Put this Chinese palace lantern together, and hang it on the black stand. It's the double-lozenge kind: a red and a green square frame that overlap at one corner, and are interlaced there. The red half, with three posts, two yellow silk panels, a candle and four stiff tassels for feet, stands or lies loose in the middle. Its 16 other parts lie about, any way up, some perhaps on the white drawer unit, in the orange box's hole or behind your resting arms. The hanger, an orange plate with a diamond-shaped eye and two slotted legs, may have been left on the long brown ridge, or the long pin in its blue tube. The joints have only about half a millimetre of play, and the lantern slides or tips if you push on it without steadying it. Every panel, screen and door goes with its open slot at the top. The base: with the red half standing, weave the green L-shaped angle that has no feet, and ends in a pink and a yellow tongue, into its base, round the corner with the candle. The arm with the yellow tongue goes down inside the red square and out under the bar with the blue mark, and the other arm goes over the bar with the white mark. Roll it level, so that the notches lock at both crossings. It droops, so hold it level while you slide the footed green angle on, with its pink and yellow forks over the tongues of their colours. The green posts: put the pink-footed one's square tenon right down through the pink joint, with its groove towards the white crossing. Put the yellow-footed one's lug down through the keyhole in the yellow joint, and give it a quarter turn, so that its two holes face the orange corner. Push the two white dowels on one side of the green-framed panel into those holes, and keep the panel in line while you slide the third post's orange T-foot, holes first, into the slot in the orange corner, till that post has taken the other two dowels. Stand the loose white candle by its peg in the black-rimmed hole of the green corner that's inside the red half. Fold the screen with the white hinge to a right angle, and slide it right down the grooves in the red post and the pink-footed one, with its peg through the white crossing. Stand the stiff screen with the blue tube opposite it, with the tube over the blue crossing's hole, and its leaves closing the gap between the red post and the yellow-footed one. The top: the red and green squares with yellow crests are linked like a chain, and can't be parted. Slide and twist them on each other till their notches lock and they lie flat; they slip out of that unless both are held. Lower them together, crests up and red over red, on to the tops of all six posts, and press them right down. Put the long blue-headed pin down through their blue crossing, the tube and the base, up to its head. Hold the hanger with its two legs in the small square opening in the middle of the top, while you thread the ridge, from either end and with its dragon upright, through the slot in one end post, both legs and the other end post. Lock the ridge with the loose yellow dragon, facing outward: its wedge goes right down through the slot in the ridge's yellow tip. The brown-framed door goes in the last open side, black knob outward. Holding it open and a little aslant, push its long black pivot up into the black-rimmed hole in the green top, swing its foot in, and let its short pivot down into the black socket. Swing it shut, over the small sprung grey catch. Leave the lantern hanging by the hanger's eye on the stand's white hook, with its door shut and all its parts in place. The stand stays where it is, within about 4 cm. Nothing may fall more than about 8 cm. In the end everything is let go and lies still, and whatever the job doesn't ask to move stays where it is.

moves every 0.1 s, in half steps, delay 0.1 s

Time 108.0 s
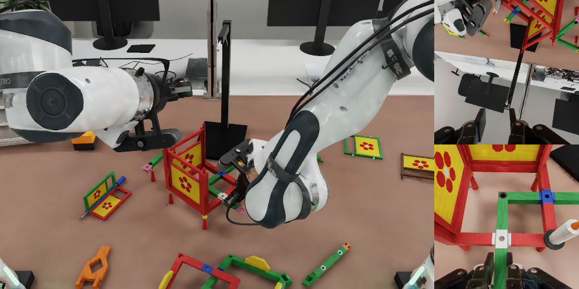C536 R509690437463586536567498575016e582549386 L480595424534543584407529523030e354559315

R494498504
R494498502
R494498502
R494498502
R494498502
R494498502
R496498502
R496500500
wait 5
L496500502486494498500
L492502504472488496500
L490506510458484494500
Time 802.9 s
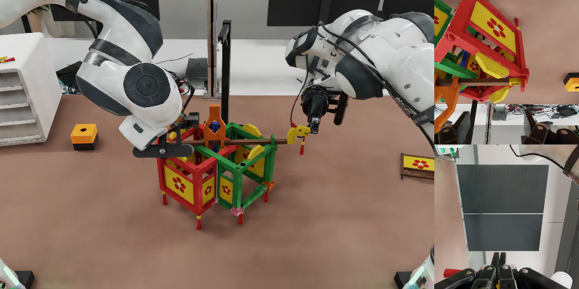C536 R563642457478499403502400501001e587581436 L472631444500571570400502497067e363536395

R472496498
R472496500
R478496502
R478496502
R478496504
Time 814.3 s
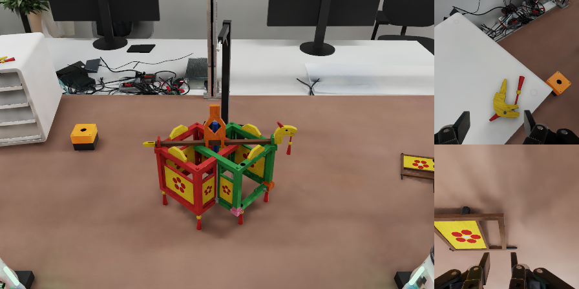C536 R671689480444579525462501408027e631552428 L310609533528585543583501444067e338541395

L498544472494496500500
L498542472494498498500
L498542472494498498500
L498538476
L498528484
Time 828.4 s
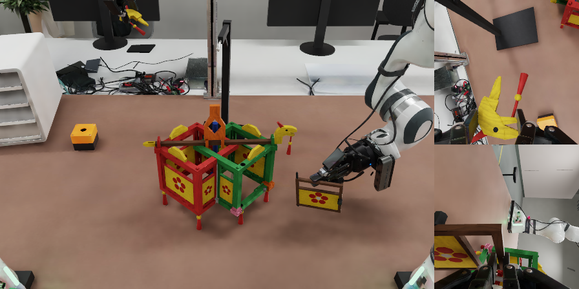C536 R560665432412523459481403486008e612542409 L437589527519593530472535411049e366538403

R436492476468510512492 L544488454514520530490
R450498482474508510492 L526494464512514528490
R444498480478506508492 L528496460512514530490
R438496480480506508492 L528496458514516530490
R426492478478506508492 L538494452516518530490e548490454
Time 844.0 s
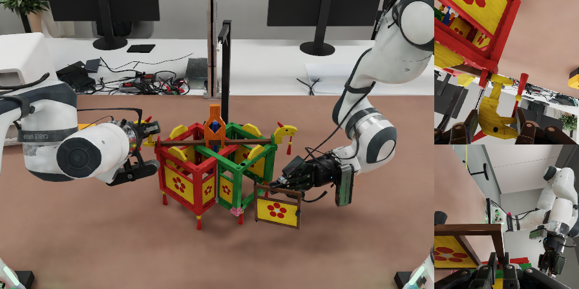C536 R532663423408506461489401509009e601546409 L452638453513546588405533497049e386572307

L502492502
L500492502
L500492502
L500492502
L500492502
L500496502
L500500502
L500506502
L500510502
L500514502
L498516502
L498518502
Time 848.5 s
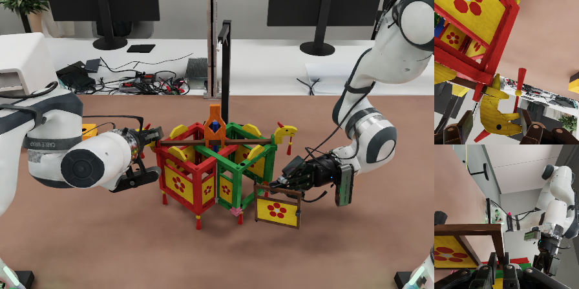C536 R532663423408506461489401509008e601546409 L452643454513545589406533497061e392576306

L502504496
L500504496
L498504498
L498504500
L498504500
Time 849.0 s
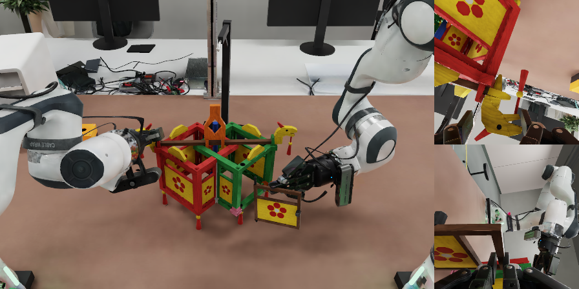C536 R532663423408506461489401509008e601546409 L453643453513545588406533498061e391576306

L498504500
hold
hold
hold
hold
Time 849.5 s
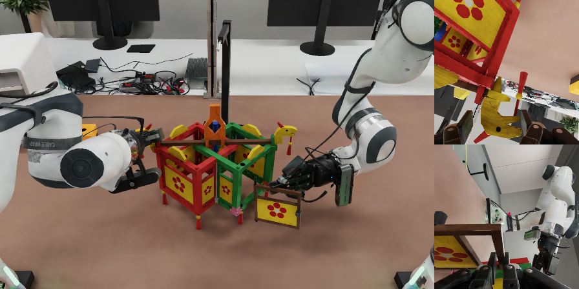C536 R532663423408506461489401509008e601546409 L453644453513546588406533497061e391575307

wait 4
L496486476
L492474452
L492462428
L488460412
L514448432496504500500
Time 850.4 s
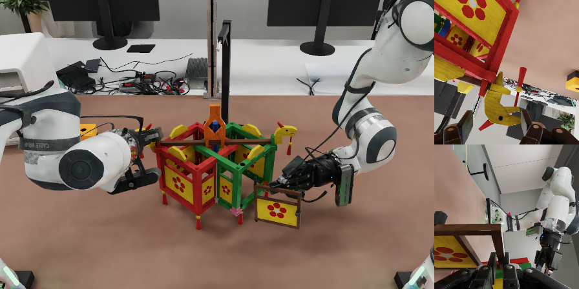C536 R532663423408506461489401509008e601546409 L453640447512545588405532496061e383573305

L540436458490504504500
L568430490478504510494
L592432508464502516494
L614440517452504520491e547346642
L628448521446504520500e559340672
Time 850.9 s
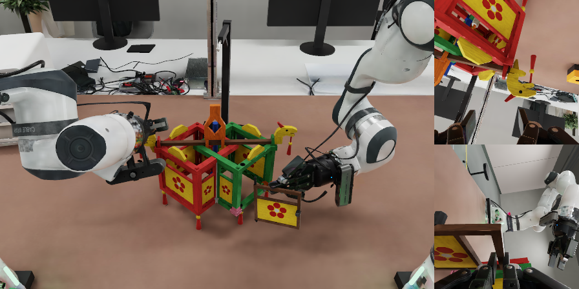C536 R532663423408506461489401509008e601546409 L460626440511551585403526497054e369565310

L628456523446504520494
L622460525452504518500
L610462525460506516500
L604460523466506514500
L598458519470506514500
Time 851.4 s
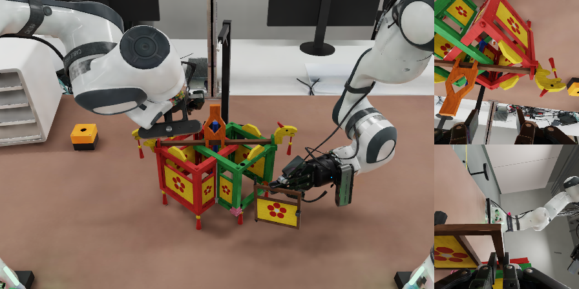C536 R532663423408506461489401509008e601546409 L477618443504576565401511493048e377544335

L592460514474506514500
L574466510482504508500
L566472510488504504500
L558476512494504502500
L554478510496504502500
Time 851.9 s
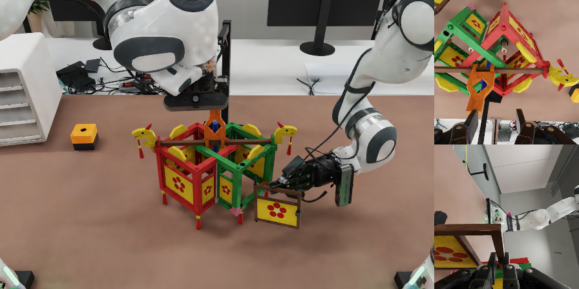C536 R532663423408506461489401509008e601546409 L488614445499585552400503494048e384537355

L550478510e518492576
L546476508500500500500
L542478508500500498500
L542480506498498498500
L540478506
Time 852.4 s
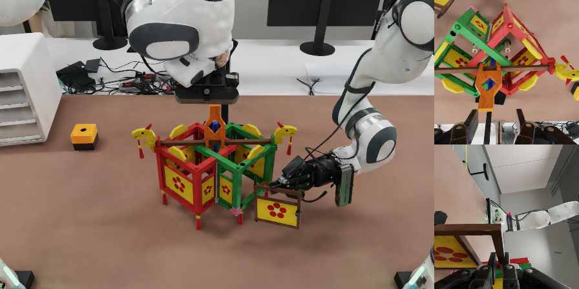C536 R532663423408506461489401509008e601546409 L493613447497587550400498496048e387536366

L540478506498498496500e508500564
L536476502498498492500
L526476504502498492500
L518478502504498494500e500500508
L516480496506498494500e502500498
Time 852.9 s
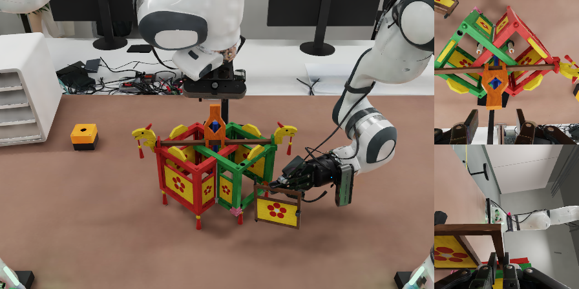C536 R532663423408506461489401509008e601546409 L497613448496588547400498496048e387536375

L516482494506498496500
L516482494506498496500
L514484496506496496500
L508488500506496498500
L502494506506498500500
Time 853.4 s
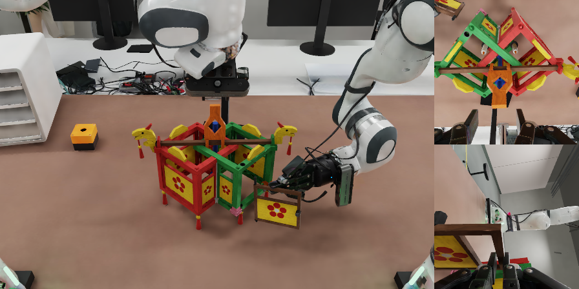C536 R532663423408506460489401509008e601546409 L499611447498588547400500496048e387536375

L496496508506498502500e504500494
L496498508
L496500504
hold
hold
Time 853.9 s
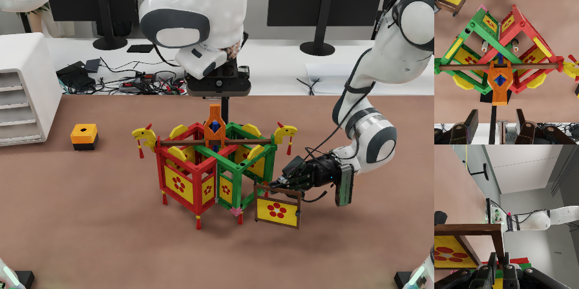C536 R532663423408506460489401509008e601546409 L499610448498587549400500495048e388536375

hold
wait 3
R494500504 L500520508
R488502508 L500538518
R482502512 L500556526
R480502514 L502564530
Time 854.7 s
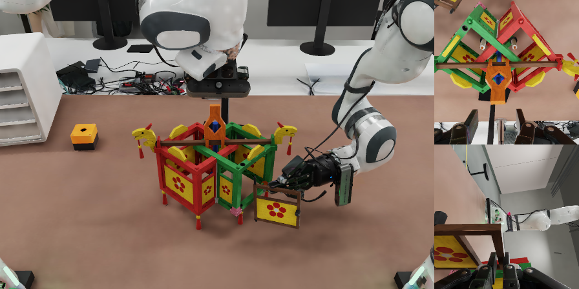C536 R532663423408506460490401509008e600546409 L498611449497587550400499495048e389536374

R482502514 L504556520
R482502514498502498492 L506550516
R482502514 L510542512498502498500
R482502512 L512536510
R484502512 L512534508
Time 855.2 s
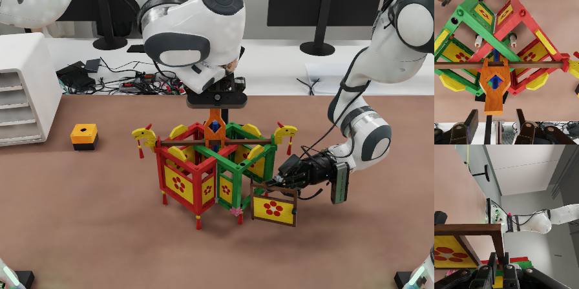C536 R530663424409506459490401508008e599547410 L497619454495586552400499493048e393537371

R484502512 L512530506496504496500
R482502512498504496492 L512528506494504496500
R480502514498506496492 L512526504494504496500
R478502516498506496492 L514526506492504496500
R480504514498506496492 L514524504492504496500
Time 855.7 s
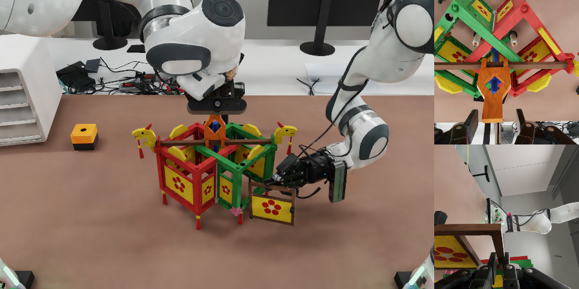C536 R529663425409506458490401508008e599547410 L497623456495585552400498493048e395538369

R482506512500506496492 L514518502494504496500
R484506510500504496492 L514514500494504496500
R486508508500504496492 L514512496494504496500
R486508508498504496492 L514510494494504496500
R488508506498504496492 L514510496494504496500
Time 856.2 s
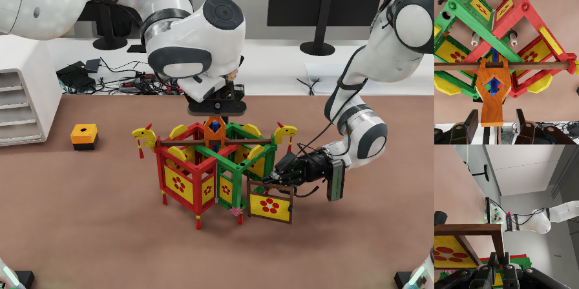C536 R528662426409506459490401508008e599547410 L497625456495585552400498493048e397539368

R490506504498504496492 L512508498494504496500
R492504502 L506506498
R494502500 L504504498
hold
hold
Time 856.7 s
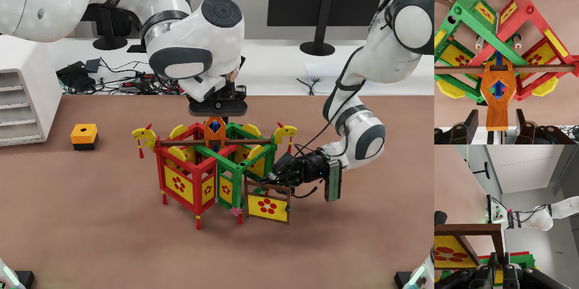C536 R526663427409507460488401509008e598548410 L498626456497586550400500495048e397539367

hold
hold
hold
hold
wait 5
R498496500 L500498500500500500460
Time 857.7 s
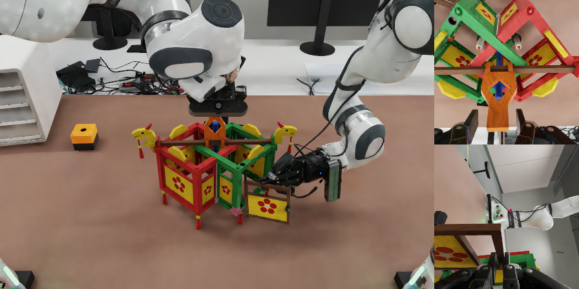C536 R526664427408508461488401509008e598548410 L498626456497587550400500495048e397539367

R496496502502500498492 L500498500500500500460
R494496504 L500498500500500500460
R492494506 L500498500500500500470
R492492508502500496492 L500498500500500500474
R492492508 L500498500500500500474
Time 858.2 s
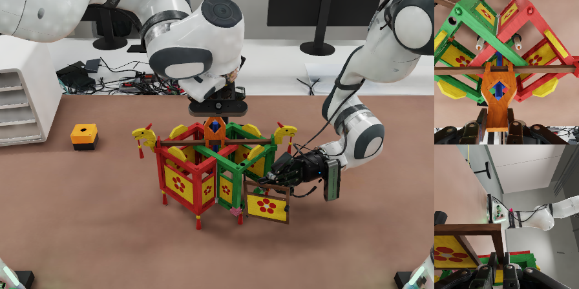C536 R526664428409508460487401508008e598548409 L498626456497587550400500495025e397539367

R494488506 L500498500500500500474
R496484504
R498486502
R500488502
R500490500
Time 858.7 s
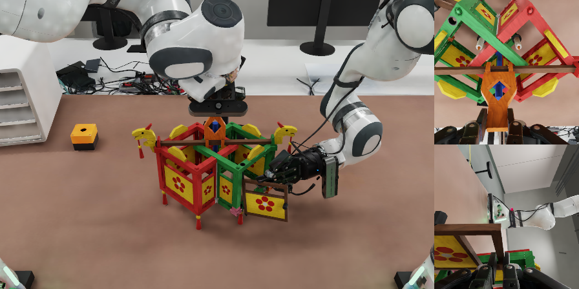C536 R525663429409509460486401508008e598547409 L498626456497587550400500495025e397539367

R502492498
R502492498
R502494498
R502492498
R502494496
R502496494
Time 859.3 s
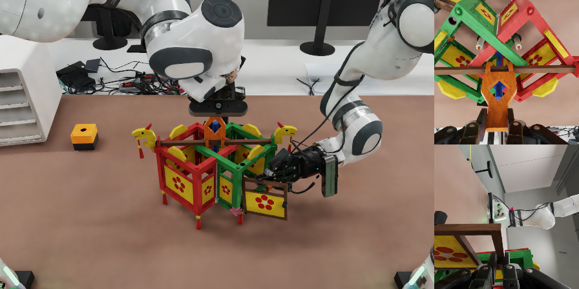C536 R525662429409510461486401508008e599546408 L498626456497587550400500495025e397539367

R504498494
R504500494
R504502496
R502502498
hold
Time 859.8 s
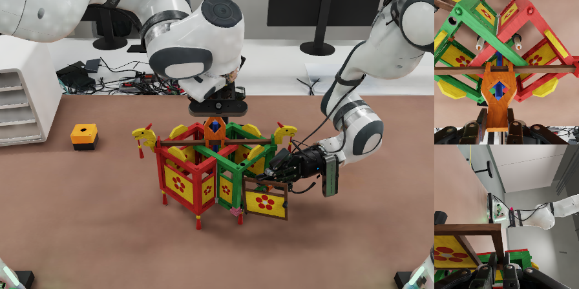C536 R525662429409510461486401508008e599546408 L498626456497587550400500495025e397539367

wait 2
R500498500
R500494502
R500492502
R500490502
R500490502
R502490500
R502490500
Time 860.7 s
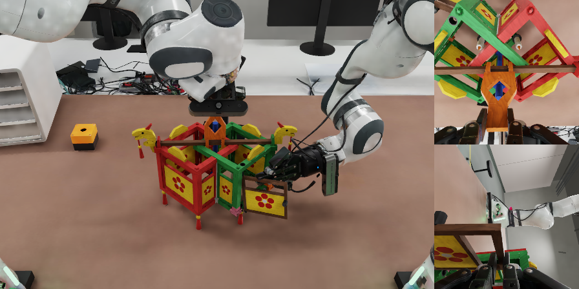C536 R524661429408510461486401507008e600545407 L499626456497587550400500495025e397539367

R502490498
R502490498
R502488498
R502490498
R502490498
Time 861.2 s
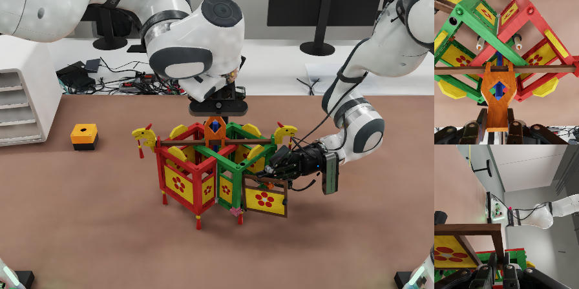C536 R524660429408510461486401507008e601545406 L499626456497587550400500495025e397539367

R502492498
R502494498
R502496498
hold
hold
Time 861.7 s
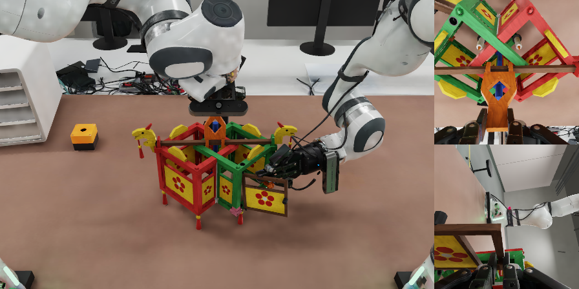C536 R525659429408510461486401507008e602544406 L499626456497587550400500495025e397539367

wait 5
R500498498502500502492
R498496498
R498494500504500504492
R498490500504500506492
R498490500504500506492
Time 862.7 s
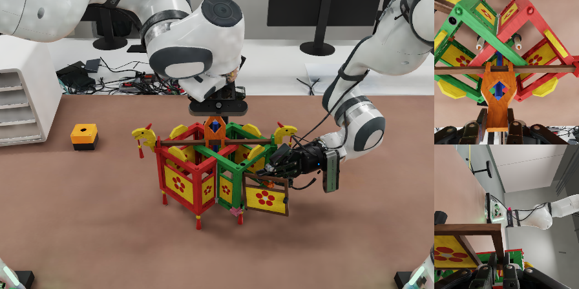C536 R525658429409510461486401508008e602544406 L498626456497587550400500495025e397539367

R498488500504500508492
R498488500504500508492
R498486500506500508492
R498490500506500508492
R500490500504500508492
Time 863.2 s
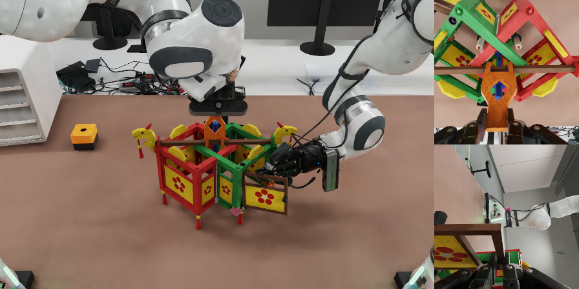C536 R524657429409509461487401507008e603544405 L498626456497587550400500495025e397539368

R500492500504500506492
R500494500504500506492
R500494500504500506492
R500494500504500506492
R500496500
hold
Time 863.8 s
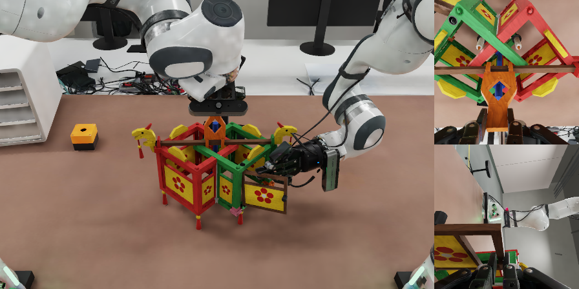C536 R524656429409508460489401505008e603543405 L498626456497587550400500495025e397539368

hold
hold
hold
hold
hold
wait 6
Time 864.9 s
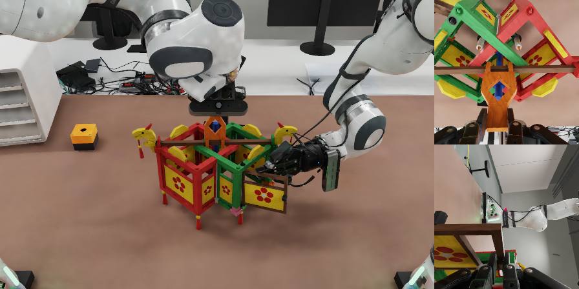C536 R524656429408507460490401505009e603543405 L499626456497587550400500495025e397539368

hold
hold
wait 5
R498502502502500502492
R498502502
R498504502502500504492
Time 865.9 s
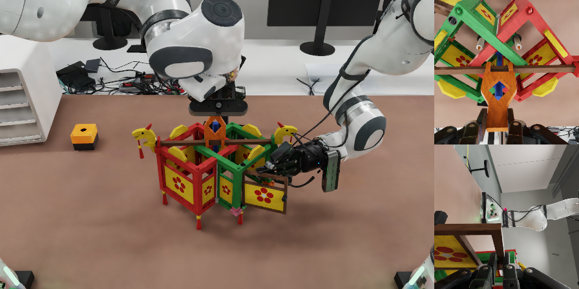C536 R524656429408507461491401504009e603544406 L499626456497587550400500495025e397539368

hold
R498504502504500504492
R498504502
R498504502504500504492
R498504502
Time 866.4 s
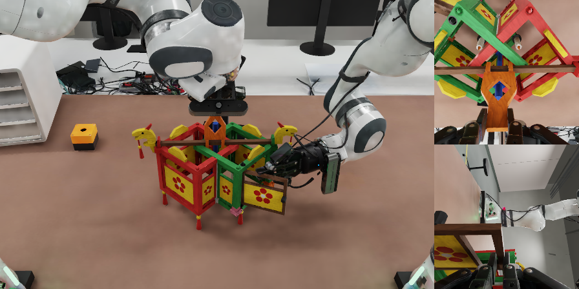C536 R524656429408505461493400503009e602545407 L498626456497587550400500495025e397539368

R498504502504498504492
R498504502504498504492
R498504502504498504492
R498504502504498504492
R498504502504498504492
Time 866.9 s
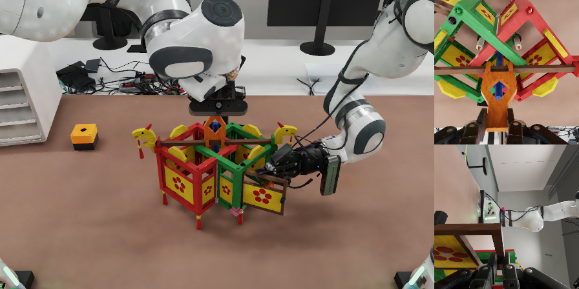C536 R524657429408503461496400501009e600545408 L498626456497587550400500495025e397539368

hold
hold
hold
hold
hold
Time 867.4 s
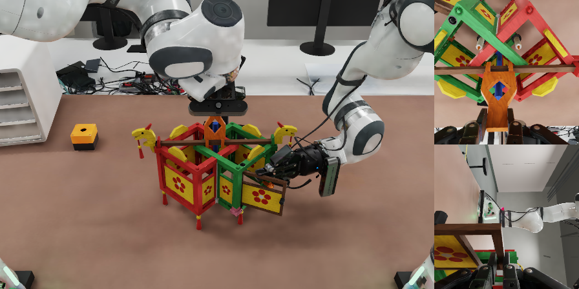C536 R524657429408503461497400499009e599547409 L498626456497587550400500495025e397539368

hold
R500500502
hold
R500504500
R500506500
R502506500
R502508500
R500508500
R500508502
R500508502
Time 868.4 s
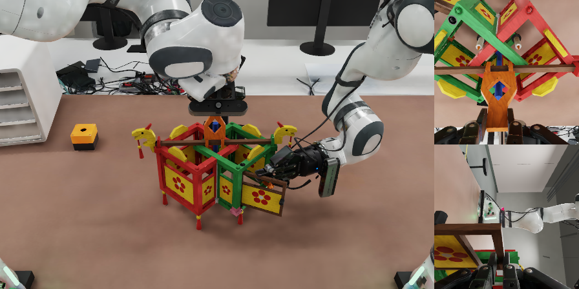C536 R524658429408502461498400499009e599547409 L498626456497587550400500495025e397539368

R500506502
R500504500
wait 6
R500504500
R500506500
R500504500500502500514
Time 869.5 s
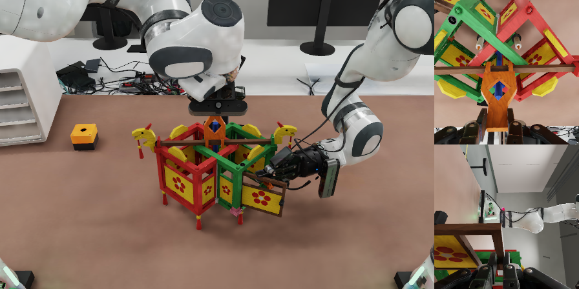C536 R524659429408502461498400499009e598548410 L498626456497587550400500495025e397539368

R500502500500502500512
R500500502500502500512
hold
hold
hold
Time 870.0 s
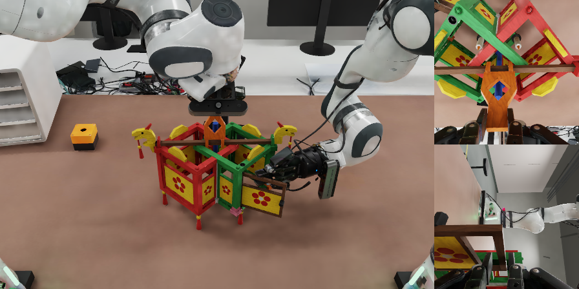C536 R524660429408503461498400499020e598548410 L498626456497587550400500495025e397539368

hold
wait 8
R512498502
R524498508
R534498512
R542498510
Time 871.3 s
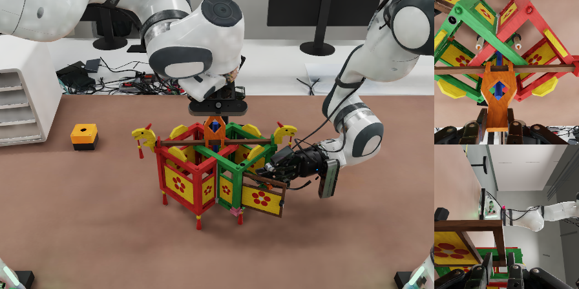C536 R525660431407503462498400499020e598548411 L498626456497587550400500495025e397539368

R556504508
R568510508500496500500
R572526498502498496492
R570540486502500492492
R566550472502500488488
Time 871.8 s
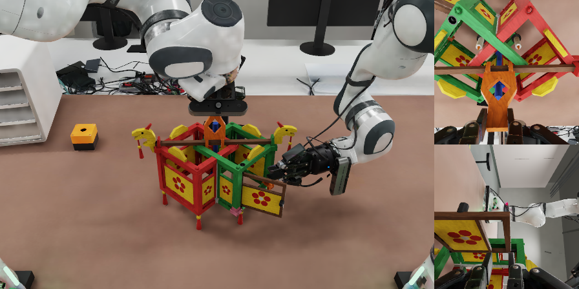C536 R534662435407505465496400497017e600548413 L498626456497587550400500495025e397539368

R562556464504500486495
R558558456504500484492
R554558452504502484500
R552558448504504486492
R550558446504504486495
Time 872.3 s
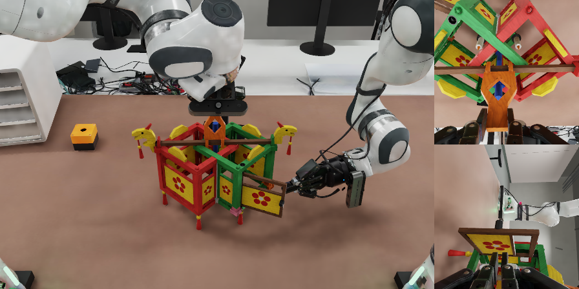C536 R543672431406514469487401495005e601549414 L498626456497587550400500495025e397539368

R532546446502504488500
R514536450500502492500
R496524454
R484520452500498496500e490500492
R472518452e488498486
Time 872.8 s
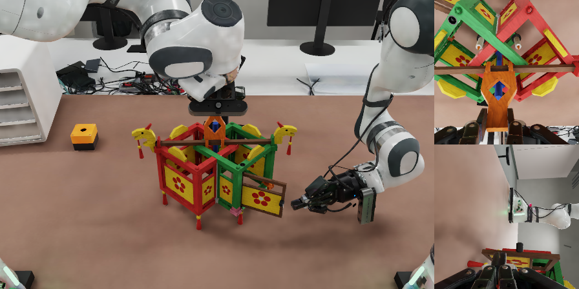C536 R548678422406519472482402494001e600549414 L498626456497587550400500495025e397539368

R466514454
R460510464
R456510472
R464508482
R476506490
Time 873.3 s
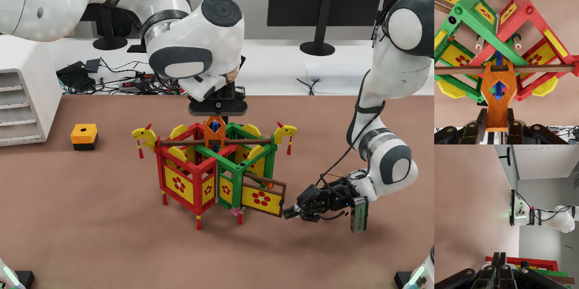C536 R542680417406520472481402494001e598550413 L498626456497587550400500495025e397539368

R484504500
R488504508
R492504520502502498500
R498504530500504498500
R502504540500506498500
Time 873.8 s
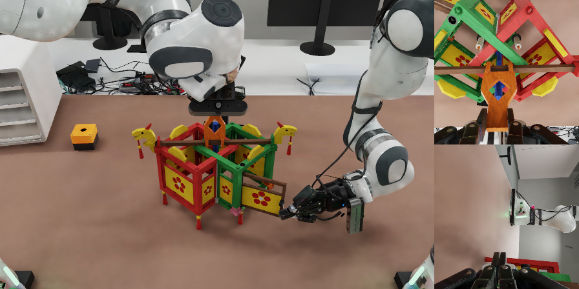C536 R540681417406520472481402494001e597550413 L498626456497587550400500495025e397539368

R506502546500508498500
R508502552498508498500
R508502554496510498500
R504504556496510498500
R502504554496510498500
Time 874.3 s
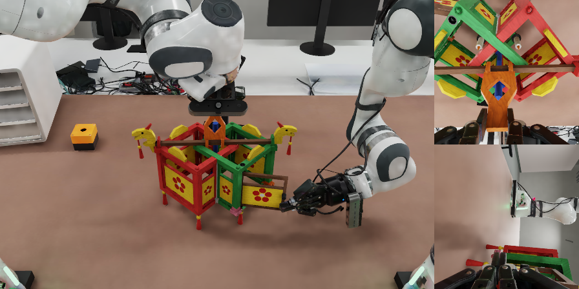C536 R541680425405521478480402493001e598550413 L498626456497587550400500495025e397539368

R498506554496508498500
R496506552494508498500
R492508554494508498500
R490508554494508498500
R488510552496510498500
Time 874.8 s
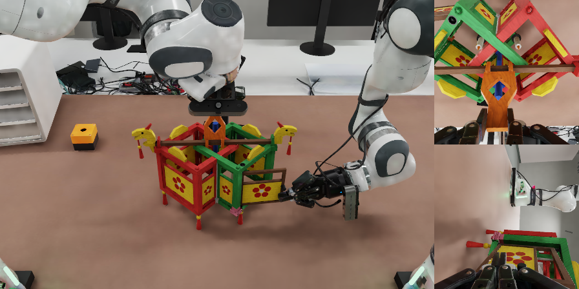C536 R541679433403520484480402494001e599550414 L498626456497587550400500495025e397539368

R486510552496510498500
R484510550496510498500
R482510548494508498500
R484510534494504498500e498510512
R484510526494502498500e498508512
